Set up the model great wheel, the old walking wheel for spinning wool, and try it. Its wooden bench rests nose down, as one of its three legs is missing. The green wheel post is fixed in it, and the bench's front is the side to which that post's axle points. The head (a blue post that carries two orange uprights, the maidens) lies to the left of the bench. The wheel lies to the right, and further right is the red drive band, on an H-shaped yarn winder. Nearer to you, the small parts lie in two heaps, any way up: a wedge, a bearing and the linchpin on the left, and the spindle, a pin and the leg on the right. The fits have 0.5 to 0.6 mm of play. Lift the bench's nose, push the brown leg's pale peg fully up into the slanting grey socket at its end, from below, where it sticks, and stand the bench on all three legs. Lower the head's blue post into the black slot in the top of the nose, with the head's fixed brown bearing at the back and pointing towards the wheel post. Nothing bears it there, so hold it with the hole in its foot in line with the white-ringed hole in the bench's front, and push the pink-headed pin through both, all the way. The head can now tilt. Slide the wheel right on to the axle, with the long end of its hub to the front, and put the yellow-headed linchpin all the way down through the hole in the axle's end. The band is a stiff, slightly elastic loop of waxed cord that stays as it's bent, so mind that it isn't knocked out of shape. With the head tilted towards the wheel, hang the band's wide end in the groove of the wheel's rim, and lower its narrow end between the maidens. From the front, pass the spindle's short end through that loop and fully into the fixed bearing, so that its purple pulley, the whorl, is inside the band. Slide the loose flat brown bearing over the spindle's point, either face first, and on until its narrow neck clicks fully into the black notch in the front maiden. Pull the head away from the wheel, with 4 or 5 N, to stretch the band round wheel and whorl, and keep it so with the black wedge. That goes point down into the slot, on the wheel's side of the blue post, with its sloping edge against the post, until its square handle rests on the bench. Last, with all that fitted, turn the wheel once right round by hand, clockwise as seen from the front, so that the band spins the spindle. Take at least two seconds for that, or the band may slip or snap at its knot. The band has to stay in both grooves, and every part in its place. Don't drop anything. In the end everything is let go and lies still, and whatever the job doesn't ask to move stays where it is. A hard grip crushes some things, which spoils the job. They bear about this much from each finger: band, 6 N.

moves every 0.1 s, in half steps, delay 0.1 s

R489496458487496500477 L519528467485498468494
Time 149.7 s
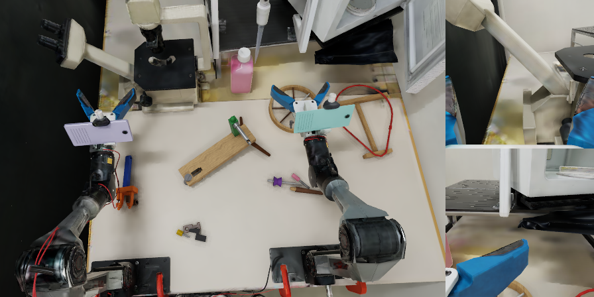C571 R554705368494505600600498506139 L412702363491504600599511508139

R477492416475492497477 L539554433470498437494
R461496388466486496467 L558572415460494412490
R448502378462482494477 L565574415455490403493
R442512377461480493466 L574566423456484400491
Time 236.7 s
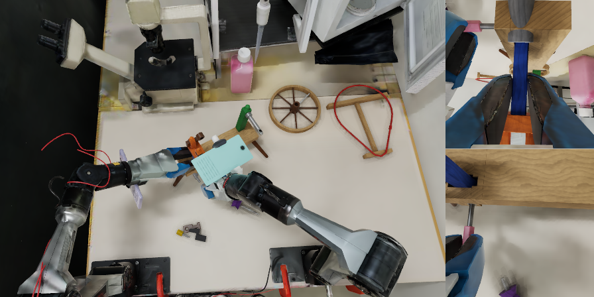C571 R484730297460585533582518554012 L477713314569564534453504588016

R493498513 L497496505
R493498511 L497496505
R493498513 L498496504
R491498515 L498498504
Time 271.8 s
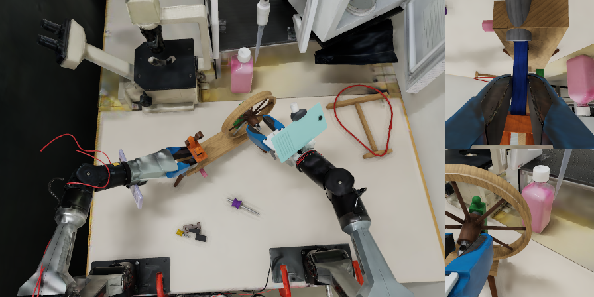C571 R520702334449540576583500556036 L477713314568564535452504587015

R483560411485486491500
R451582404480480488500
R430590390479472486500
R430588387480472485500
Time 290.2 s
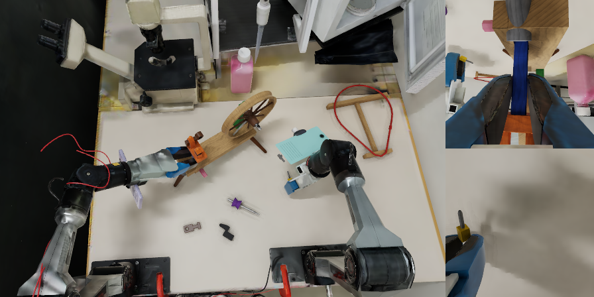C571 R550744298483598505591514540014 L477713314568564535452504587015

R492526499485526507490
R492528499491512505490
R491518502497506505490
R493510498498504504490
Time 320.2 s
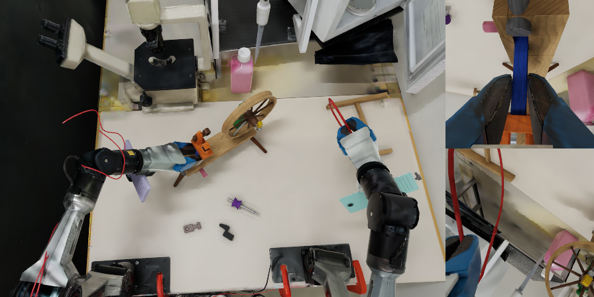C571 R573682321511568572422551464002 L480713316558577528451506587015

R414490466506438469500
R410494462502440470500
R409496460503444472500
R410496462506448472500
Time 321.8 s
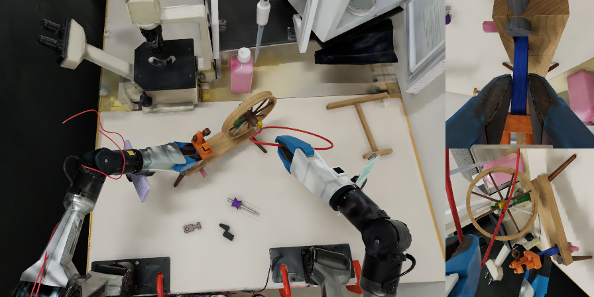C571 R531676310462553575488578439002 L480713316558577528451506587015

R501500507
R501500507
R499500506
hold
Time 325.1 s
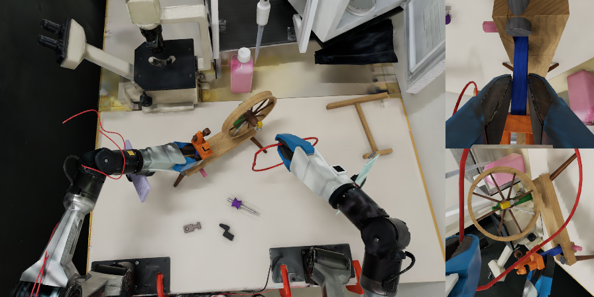C571 R531676311462553576486578439002 L480713316558577528451506587015

R475492536
R477484542
R477478542
R474476541507502502500
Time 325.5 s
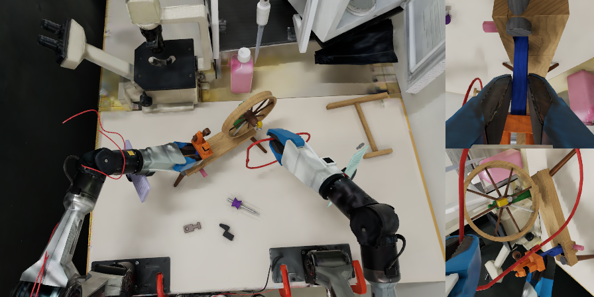C571 R526678315461555574487576437002 L480713316558577528451506587015

R474476541507502502500
R474476541505502503500
R474476541506500501500
R474478538504498502500
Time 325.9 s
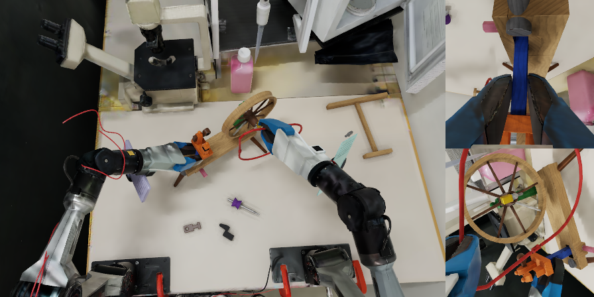C571 R521678322461555574486576436002 L480713316558577528451506587015

R478476536506494501500
R478478533506490501500
R475480530506484501500
R480480529506482501500
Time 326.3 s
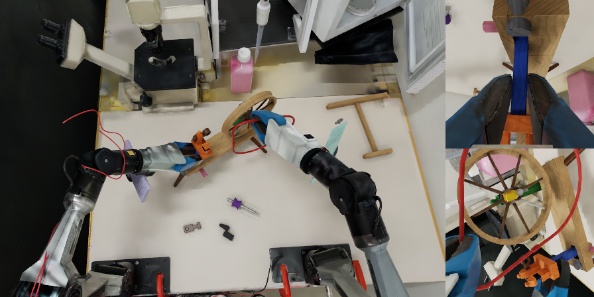C571 R517678327458556572489575435002 L480713316558577528451506587015

R487480518506486501500
R487484513503484500500
R488486510503484500500
R488488510503484500500
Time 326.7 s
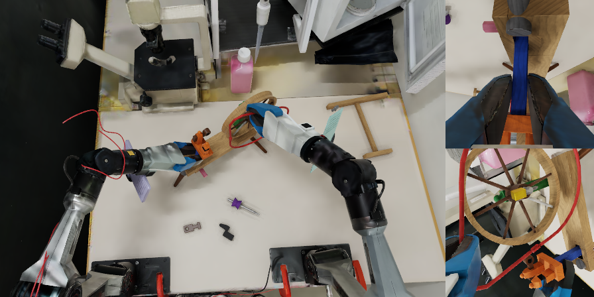C571 R514678331452555569494576435002 L480713316558577528451506587015

R486488511503484500500
R488488510503482500500
R488486510503482500500
R488486504503486500500
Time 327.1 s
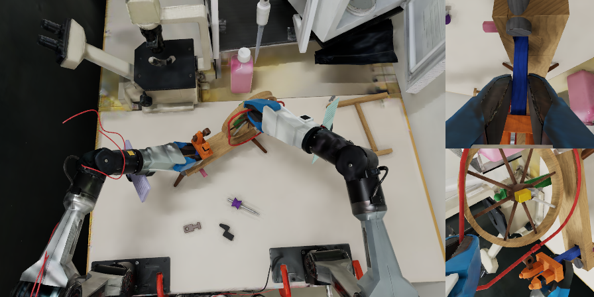C571 R513678334447555564499576435002 L480713316558577528451506587015

R490486500503490500500
R495486497
R497484497
R499484496
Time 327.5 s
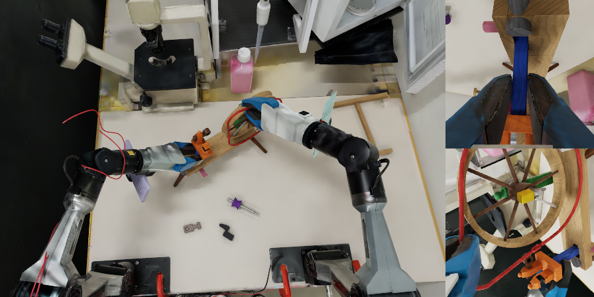C571 R511678335444555562502576435002 L480713316558577528451506587015

R499484496
R497488497
R499492498
R500496500
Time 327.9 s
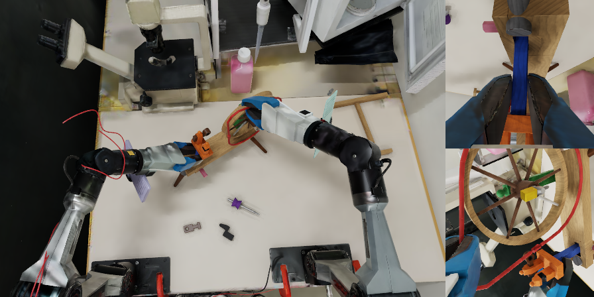C571 R511677334443554562503576435002 L480713316558577528451506587015

hold
hold
hold
R498496501
R498494504
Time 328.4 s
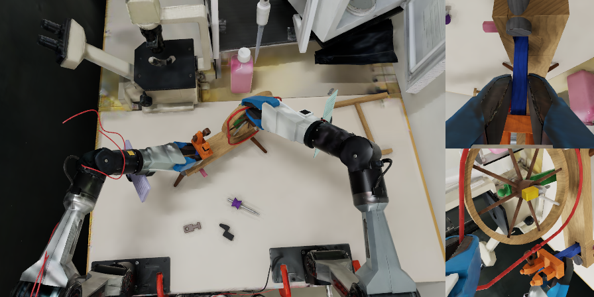C571 R511676334443554562503576436002 L480713316558577528451506587015

R497494505
R497496505
R493500508
R492504509497498500500
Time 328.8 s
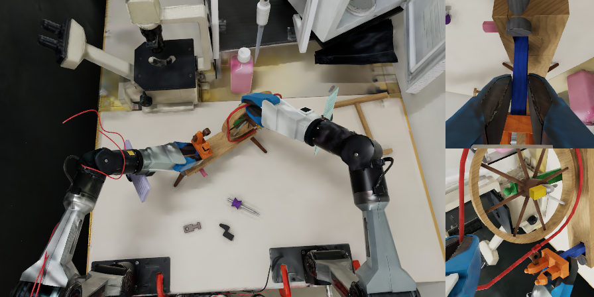C571 R511674336443553563502577437002 L480713316558577528451506587015

R490506513
R488508514
R489506509
R489506509
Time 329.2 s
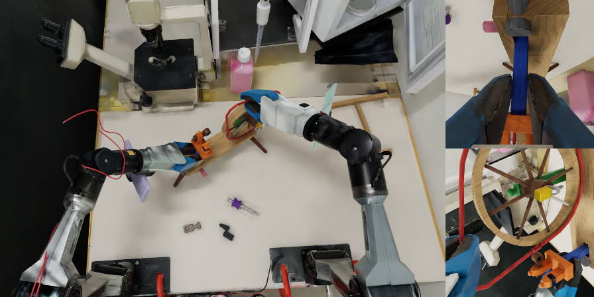C571 R510674338443553562502577436002 L480713316558577528451506587015

R490504513
R493504513
R496504511
R499504508
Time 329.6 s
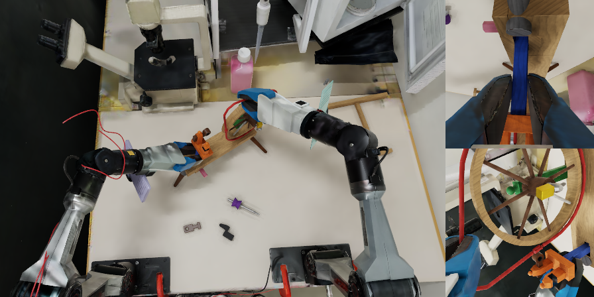C571 R509674338442554561503576435002 L480713316558577528451506587015

R501504507
R501502507
R501502507
R499502506
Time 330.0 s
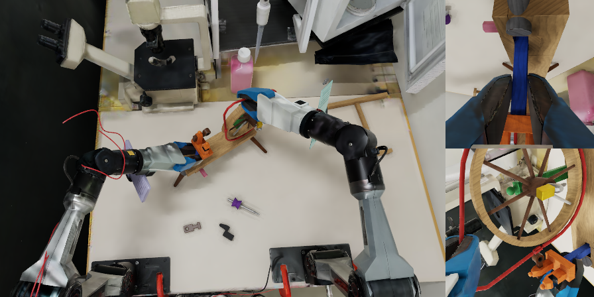C571 R508674339442554561503576435002 L480713316558577528451506587015

R501502504
hold
hold
hold
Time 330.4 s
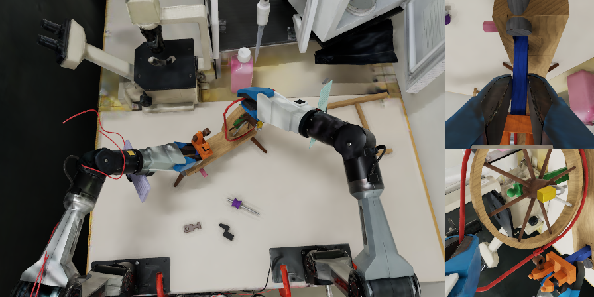C571 R508675340443554562503576436001 L480713316558577528451506587015

hold
R492500493506506501500
R484500490513510500500
R479502483515510493500
R479504481517508486500
R481504482518504481500
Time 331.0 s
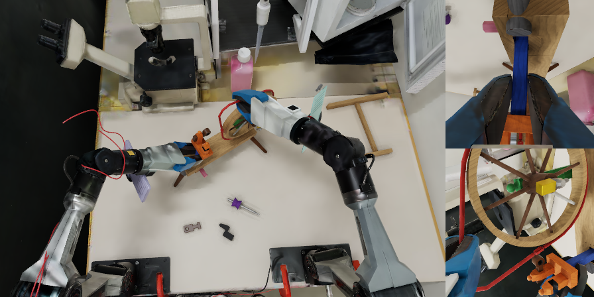C571 R505675338446551567503580440001 L480713316558577528451506587015

R482506481518504478500
R482510481518502478500
R482512481518502478500
R483514483518502478500
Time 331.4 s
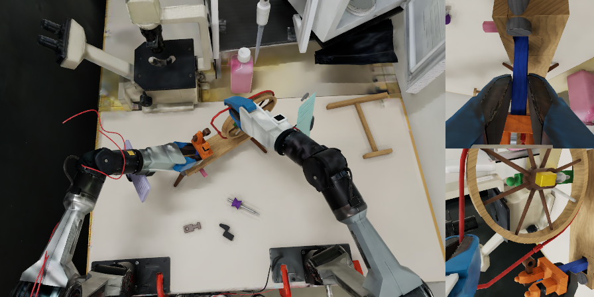C571 R501676335452551571511584447001 L480713316558577528451506587015

R482514484518502478500
R485514484518502478500
R485514484518502478500
R486516486518502478500
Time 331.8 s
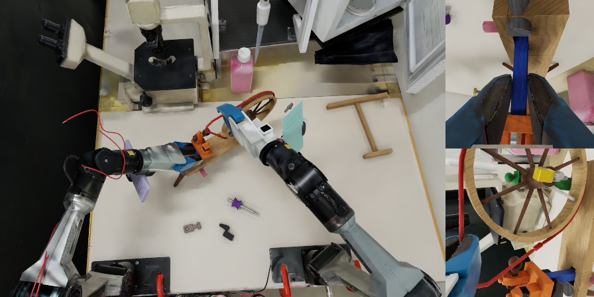C571 R497679332459550576523586455001 L480713316558577528451506587015

R489520486517504476500
R496528488516504475500
R497534490514506473500
R499536493514506473500
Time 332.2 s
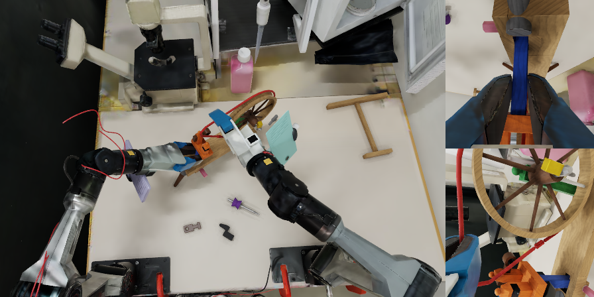C571 R492681329465546582534588466001 L480713316558577528451506587015

R502532496514506476500
R506526501512506480500
R510518502507504487500
R511518501507504487500
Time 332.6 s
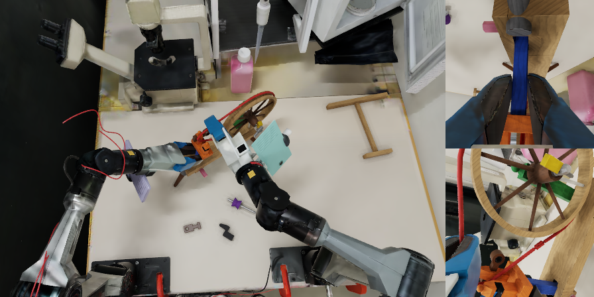C571 R490684328470543585543586472001 L480713316558577528451506587015

R510520500507504484500
R510524500509506483500
R508524501509506483500
R512516503507504487500
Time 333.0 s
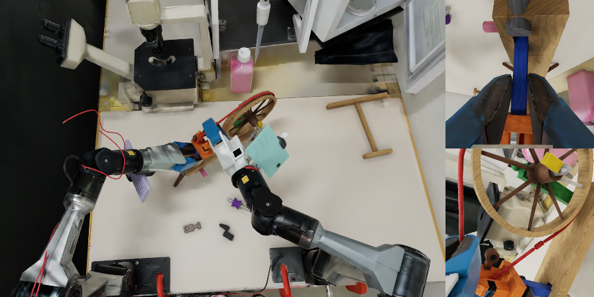C571 R489686327472542587549584475001 L480713316558577528451506587015

R515510506505504491500
R518508506502504493500
R518506506501504494500
R517508505501504494500
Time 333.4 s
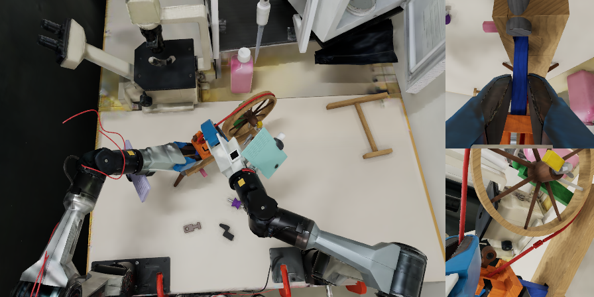C571 R488687326473541587551583477001 L480713316558577528451506587015

R517506505502504496500
R514506504502504496500
R511504504
R507500502
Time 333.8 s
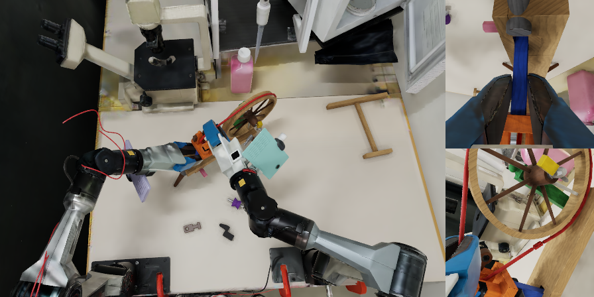C571 R490688327474541587552582477001 L480713316558577528451506587015

hold
hold
hold
hold
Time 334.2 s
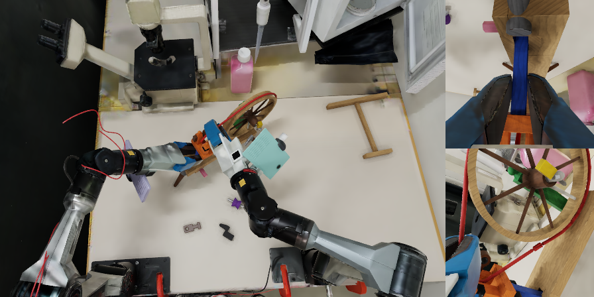C571 R490688327475541588552582477001 L480713316558577528451506587015

hold
R500498500500500500522
R500498500500500500522
R499498498500500500511
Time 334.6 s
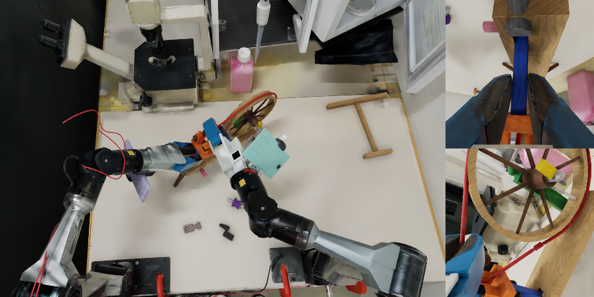C571 R490688327475541588552582477012 L480713316558577528451506587015

hold
R500498497
R501496494
R505494483
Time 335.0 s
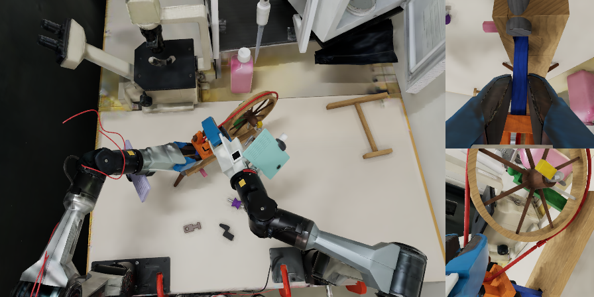C571 R491688327476541588552582477023 L480713316558577528451506587015

R508490475
R515490465
R518494462
R515500470
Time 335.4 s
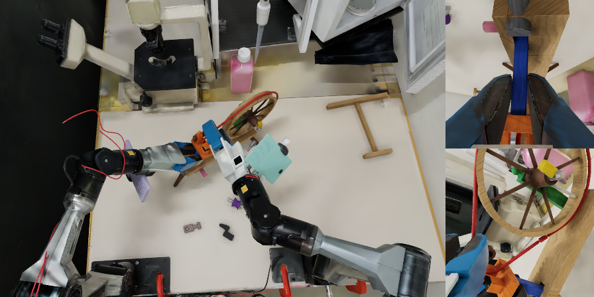C571 R491686323475540588552583478023 L480713316558577528451506587015

R516502475
R514502476
R514502476
R514504479
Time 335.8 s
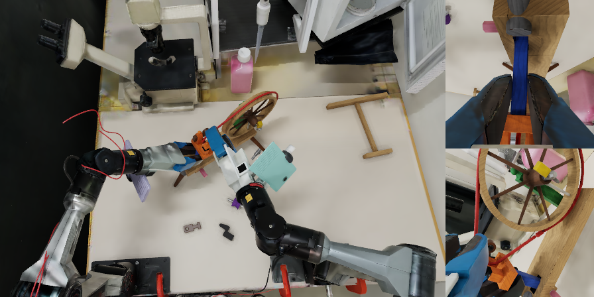C571 R493685319475540588552583478023 L480713316558577528451506587015

R513504482
R512504483
R512504483
R510504484
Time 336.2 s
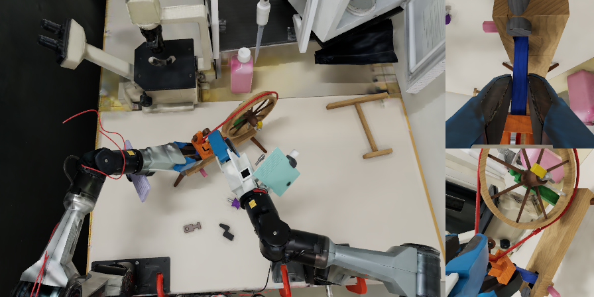C571 R495684316475539588552583478023 L480713316558577528451506587015

R507506489
R505506493
R503506497
R503506497
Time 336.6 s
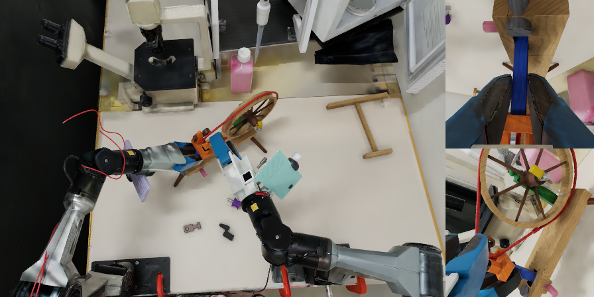C571 R496684315475539588552582478023 L480713316558577528451506587015

R503506497
R503506497
R502506499
R502504499
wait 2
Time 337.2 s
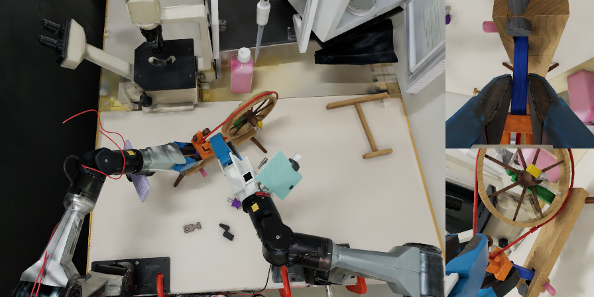C571 R496685314475540588552582477023 L480713316558577528451506587015

hold
R524528486475518523500
R547554472451536547500
R565574463433554564500
R568582461426564567500
R567582462426570564500
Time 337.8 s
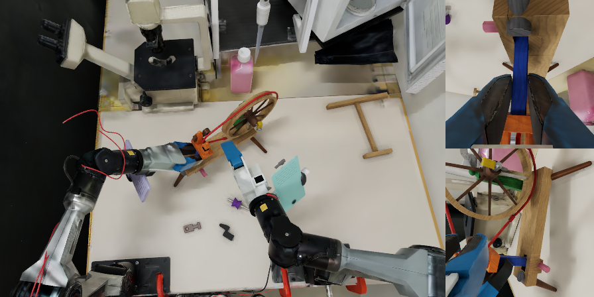C571 R503693309480557580526582448023 L480713316558577528451506587015

R561578461429574562500
R550566460434578561500
R543560461436582561500
R534554463439586559500
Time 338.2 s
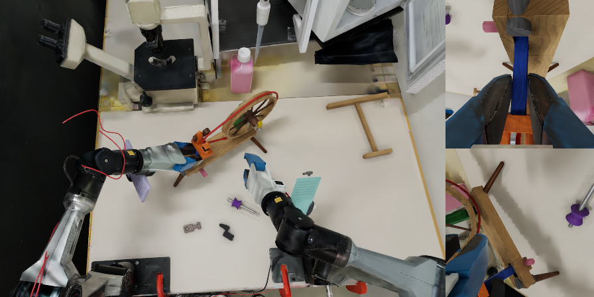C571 R515707302489580559473555421023 L480713316558577528451506587015

R528550465441588558500
R521544465444590555500
R515542468444592552500
R512540470446594551500
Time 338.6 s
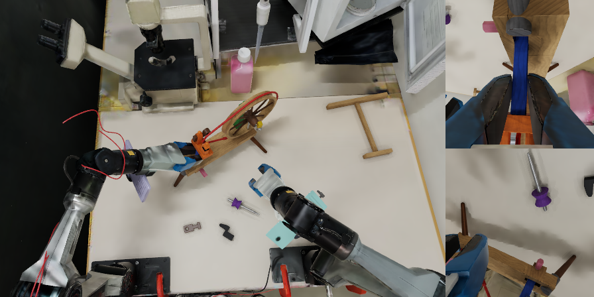C571 R521716296487592536424514436023 L480713316558577528451506587015

R509540473446594548500
R506542472448594547500
R506544472447596545500
R503544475445596544500
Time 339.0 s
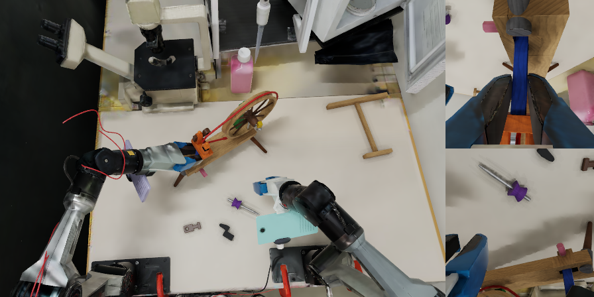C571 R523721291476595518403479486023 L480713316558577528451506587015

R498540478447598543500
R497538480448598541500
R496536483448600541500
R495534484450600540500
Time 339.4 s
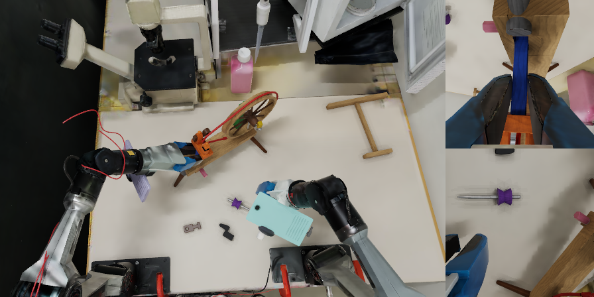C571 R525728286462592507419464546023 L480713316558577528451506587015

R493532488449602538500
R492530486449600538500
R490530485449600538500
R487530484446600538500
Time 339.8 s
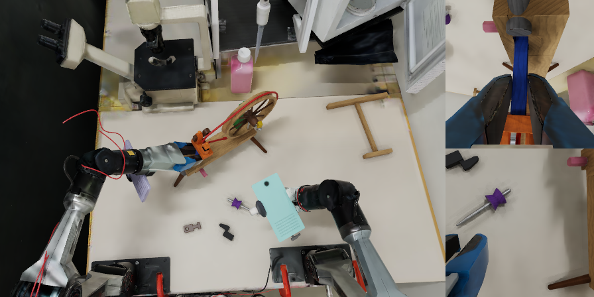C571 R525734282448585506466473590023 L480713316558577528451506587015

R486528483446600538500
R483526483445600537500
R481526482443600538500
R487516490462568526500
